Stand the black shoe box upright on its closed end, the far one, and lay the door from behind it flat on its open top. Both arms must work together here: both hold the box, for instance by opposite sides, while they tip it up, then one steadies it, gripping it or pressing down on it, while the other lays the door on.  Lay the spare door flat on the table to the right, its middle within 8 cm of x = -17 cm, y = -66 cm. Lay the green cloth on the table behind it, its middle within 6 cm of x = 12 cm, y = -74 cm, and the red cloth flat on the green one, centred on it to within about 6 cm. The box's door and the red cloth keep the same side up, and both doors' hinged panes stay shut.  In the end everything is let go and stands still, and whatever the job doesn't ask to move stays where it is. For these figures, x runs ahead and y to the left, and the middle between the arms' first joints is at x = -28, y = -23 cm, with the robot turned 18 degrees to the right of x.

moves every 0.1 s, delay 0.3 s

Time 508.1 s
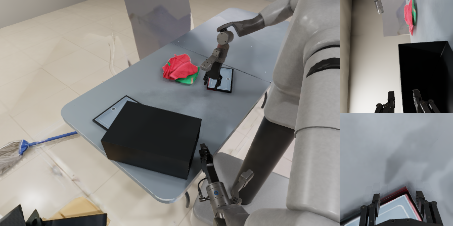C546 R555688479479596479423497563048e641589500 L528665362483501598500600499030e550589271

R490467450500490516500
R492473456500491514500
R493478461500492512500
R494482467500493511500
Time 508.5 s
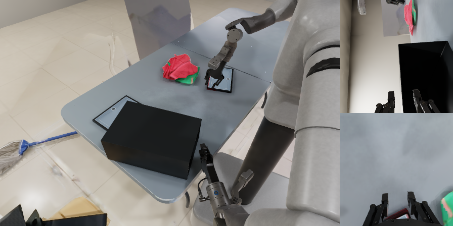C546 R550674462462590478419478554031e646585500 L528665362483501598500600499030e550589271

R494483465500492511500
R495484464500492512500e505509495
R495486467499493510500e504510495
R496488466499493511500
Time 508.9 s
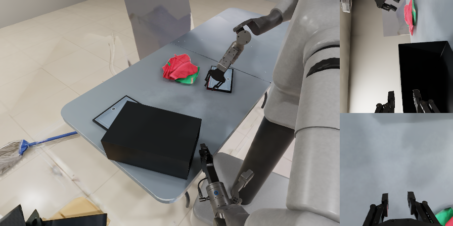C546 R547666449449583476419463545031e648584500 L528665362483501598500600499030e550589271

R492486463500492514500
R498490468499493509500
R497492468499493510500
R493491464500491514500
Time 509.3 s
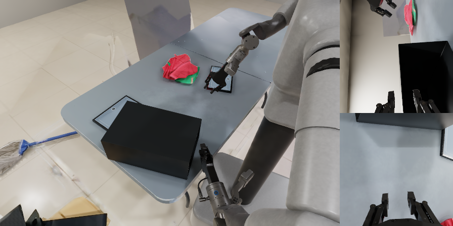C546 R544662437438573472423448536031e649588498 L528665362483501598500600499030e550589271

R498495471499494509500
R498498474499494509500
R495498467500491514500
R495502461500490516500
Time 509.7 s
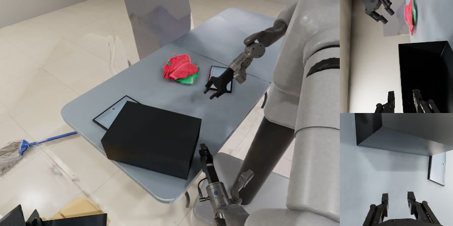C546 R542659426430563466429435527031e648593496 L528665362483501598500600499030e550589271

R496504462500490515500
R497505463500490515500
R495504464500491516500e495525483
R496506464500491515500e493525481
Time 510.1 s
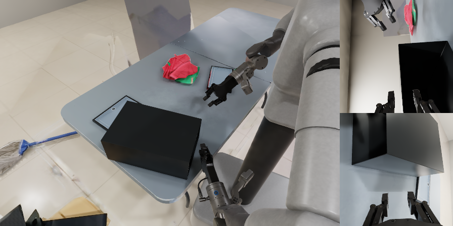C546 R539659413423548459441421518031e646600492 L528665362483501598500600499030e550589271

R495505464500490515500
R495505464501490516500
R494504465501491516500
R495504468501491514500
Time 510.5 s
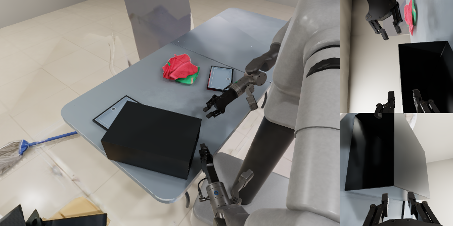C546 R537661399420530449460409509031e643610486 L528665362483501598500600499030e550589271

R495503473500492512500
R495502479500494510500
R497500487500497505500
R498499489500497504500
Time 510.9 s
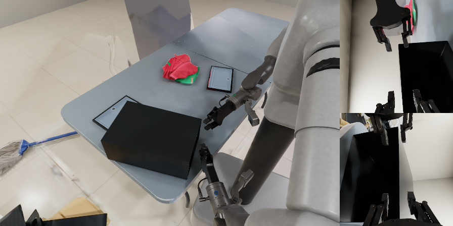C546 R535664386422514439481402503031e636617479 L528665362483501598500600499030e550589271

R498498488500496506500
R497499488500496505500
R498499490499497504500
R498497491499498504500
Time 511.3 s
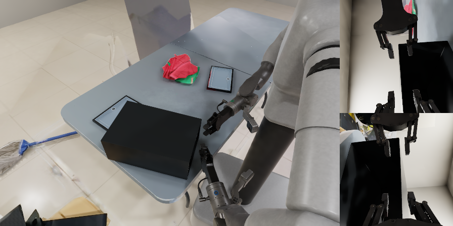C546 R534665381425507435490401501031e632621476 L528665362483501598500600499030e550589271

R499498491500498503500
R498498492500498503500
R498498493500498504500
R498497494499498503500
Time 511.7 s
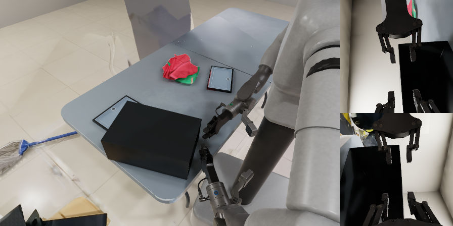C546 R533666377427503432496400500031e630622473 L528665362483501598500600499030e550589271

R499497496
R500497498
R500497498
R500497498
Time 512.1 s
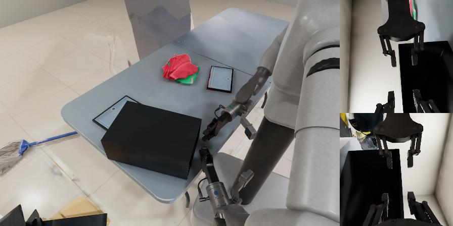C546 R533666375428501431500400500031e628623472 L528665362483501598500600499030e550589271

R500497499
R500497499
R500498499
hold
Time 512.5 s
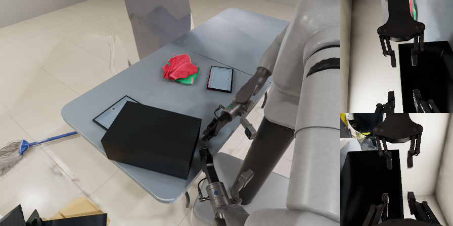C546 R533666375428500430500400500031e628623472 L528665362483501598500600499030e550589271

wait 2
R494499502 L494501502
R488498504 L488501504501499500500
R483499506 L484501505
R481500507 L483501505
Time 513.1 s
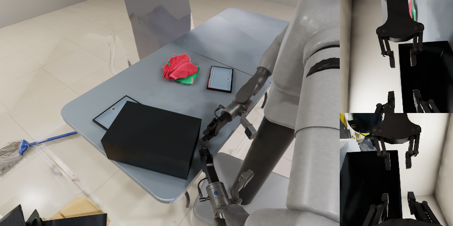C546 R533665375428500430500400501031e627623472 L528665363483500598500600500030e550590272

R481501507 L482501505
R482501507 L483501505
R489501504501501500469 L490501503500499500470
R495501502501501500469 L496501501500499500470
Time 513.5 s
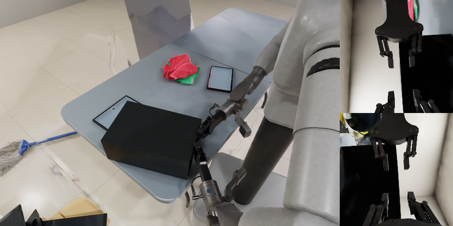C546 R527664377429500430500400501031e624624472 L522665364482500598500600500030e549591272

R499501501500500500482 L500501501500500500483
R499502502
R499502501
R500502501
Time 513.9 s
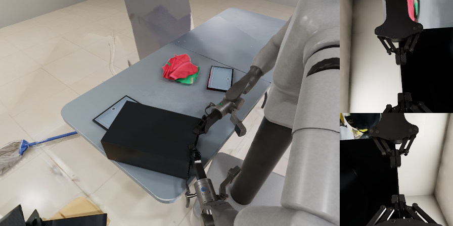C546 R523664378428499430500400501002e622624471 L518665365481499598500600501002e549592273

R500497501 L500496500
R500492501 L500491500
R500482501 L501481500
R500475501 L501474500
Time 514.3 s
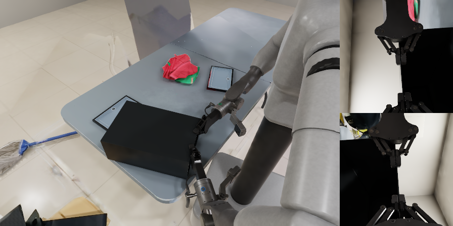C546 R523664378428499430500400501002e622623472 L518665366481499598500600501002e549591273

R499483501 L500482500e501485494
R500494501 L500493500e504496497
L501498500
L501498501
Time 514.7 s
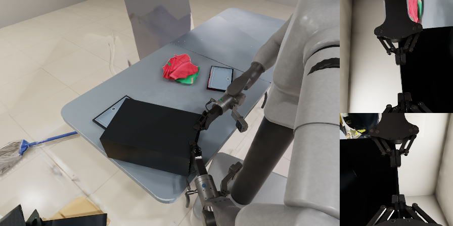C546 R523657378428500430499400501002e623622474 L518658365481500598501600500002e547586271

R500499502 L501498501
R500499502
hold
hold
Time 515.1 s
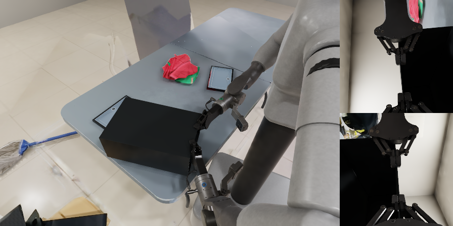C546 R523657378428500430500400501002e623622474 L518657365481500598500600500002e548585271

R496494508500500498499 L497493507499500498499
R493488516499500496499 L493487515499499496499
R487477528498501493499 L487477527498500493499
R483470536497501490499 L483470535497500490499
R481465539497500491499 L481464538497500490499
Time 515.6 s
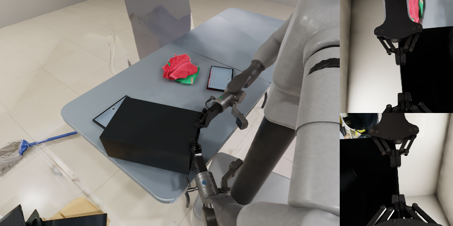C546 R523655380429501430497400501002e624620476 L518656367481501598503600499002e547583270

R482465539497500490499 L482464538497500490499
R482465539497500490499 L483464539497500490499
R483465540497500490499 L483464539497500490499
R483464539497500489499 L483464539497500489499
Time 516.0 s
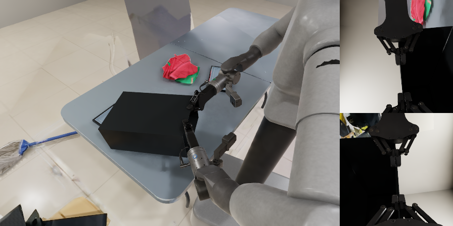C546 R516644394429509430481402507002e625613485 L512645381481510598519598494002e544577270

R483464539497500488499 L483463538496500488499
R484464540496500488499 L484463539496500488499
R485465540496500487499e495483510 L485464539496501488499
R485466540496500486499e493485508 L485465539496500486499
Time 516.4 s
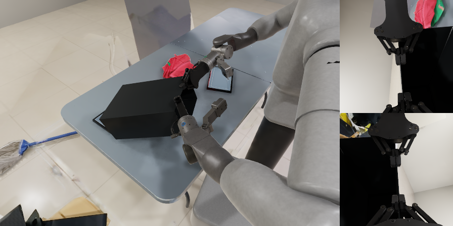C546 R510631410432518429462408513002e625604493 L505632397483519597538592489002e542575271

R485466539496500485499 L485466539495500485499e485545526
R488469537496500485499 L488469536495500485499e481543534
R489472534495500485498 L490471533496500484499
R492476531495501485499 L492476530495500484499
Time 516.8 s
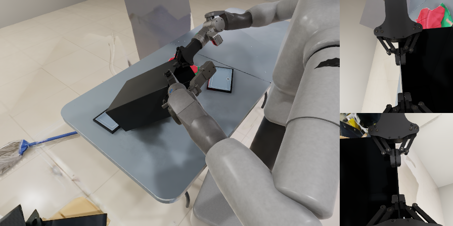C546 R505618426437528427442421519002e622596498 L500619413488530595557580482002e538585277

R492479529496501485499 L493479528495500484499
R495484526495501484499 L496484525495500484499
R497487524495501484499 L498487522495500484499
R500492520495501484499 L501493519495500484499
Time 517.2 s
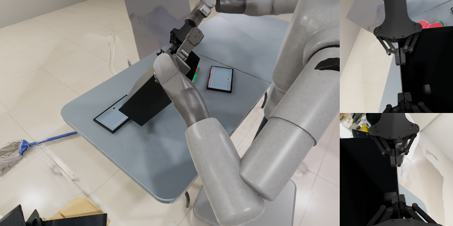C546 R502609439446537424424440524002e617590500 L498609426497540592575561476002e529598292

R502496517495501484499 L503496516494500483499
R505502513495501484499 L506502512494500483499
R507505511495500484499 L508505509494500483499
R509510507495500483499 L511510506494500483499
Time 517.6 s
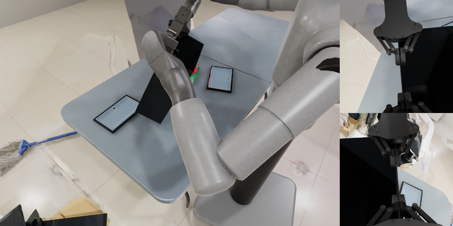C546 R503605447456544421412463529002e611586501 L498605435508546588588538472002e521601306

R510511505496501485499e496490502 L512512503495500485499e500508513
R507509503497501490499e499488503 L509510501496500490499
R505508503498500494499 L507509501498501493499
R504508501499500495499 L506509499498501494499
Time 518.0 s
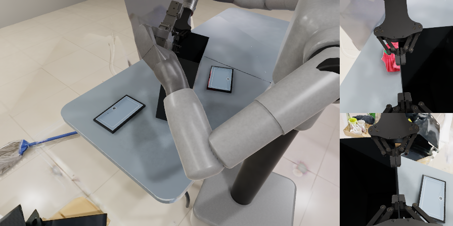C546 R507608451468546418406488530002e608584500 L502608438519550584595513470002e518602313

R503508500499501495499 L506510499498500494499
R503508501499501496499 L505509499498500495499
R501505501e500490503 L504506499499500497499
R500505501e499488503 L502506499
